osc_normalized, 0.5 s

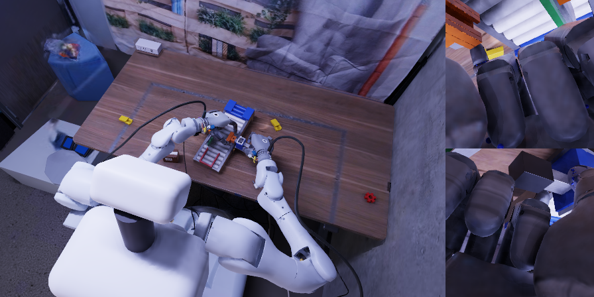R 514 -103 97, 20 42 -89, -97 21 -12, 25, tips -49 -147 238, -45 -178 238, -19 -136 143, 4 -133 146, 21 -137 140. L 528 -19 102, 9 -19 -98, 98 -16 12, 56, tips -88 133 217, -87 200 218, -35 142 113, -14 142 110, 7 145 107. Camera -170 -242 1221, 48 18 -86, 34 -94 0

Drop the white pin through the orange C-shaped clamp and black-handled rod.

[-0.012, -0.023, 0.110, 0.000, 0.000, 0.000, 0.43, 0.000, 0.000, 0.000, 0.000, 0.000, 0.000, 0.000, 0.000, 0.000, 0.000, 0.000, 0.000, 0.000, 0.000, 0.000, -0.018, -0.037, 0.102, 0.002, 0.001, 0.005, -0.25, 0.000, 0.000, 0.000, 0.000, 0.000, 0.000, 0.000, 0.000, 0.000, 0.000, 0.000, 0.000, 0.000, 0.000, 0.000]
